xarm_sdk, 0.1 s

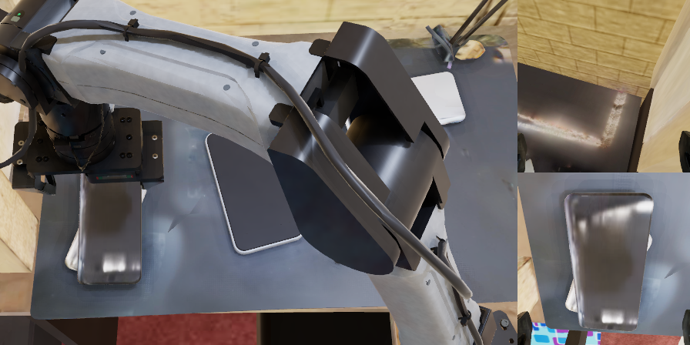R 299 43 97, -2 5 -100, -27 -96 -5, 93. L 271 274 313, 83 -1 -56, 0 -100 2, 98. Camera -5 4 721, 37 -18 -91, -36 -93 4
right.set_servo_cartesian([298.6, 42.7, 97.2, -177.4, 2.1, -15.6])
right.set_gripper_position(809)
left.set_servo_cartesian([270.8, 274.3, 313.1, 177.6, -56.2, 2.2])
left.set_gripper_position(850)

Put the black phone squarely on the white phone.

right.set_servo_cartesian([297.4, 42.8, 94.8, -177.7, 2.4, -15.7])
right.set_gripper_position(801)
left.set_servo_cartesian([270.9, 274.2, 313.4, 177.7, -56.3, 2.2])
